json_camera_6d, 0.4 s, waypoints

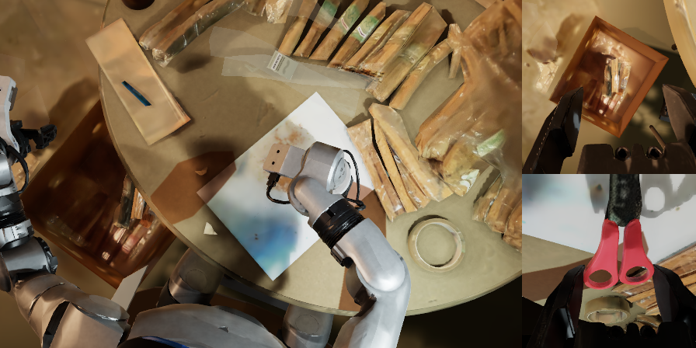R 129 31 806, 25 25 93, 40 -91 14, 56. L -398 -79 811, 3 -35 94, 100 5 -1, 68. Camera 858, 0 -19 -98
{"right": {"position": [0.129, 0.031, 0.806], "rotation": [-0.882, -0.337, 0.330, 0.398, -0.907, 0.135], "gripper": 0.056}, "left": {"position": [-0.398, -0.079, 0.811], "rotation": [0.044, -0.934, -0.354, 0.999, 0.053, -0.014], "gripper": 0.068}}

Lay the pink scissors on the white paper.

{"right": {"position": [0.125, 0.034, 0.846], "rotation": [-0.860, -0.377, 0.345, 0.439, -0.890, 0.124], "gripper": 0.016}, "left": {"position": [-0.398, -0.079, 0.811], "rotation": [0.044, -0.934, -0.354, 0.998, 0.053, -0.016], "gripper": 0.068}}
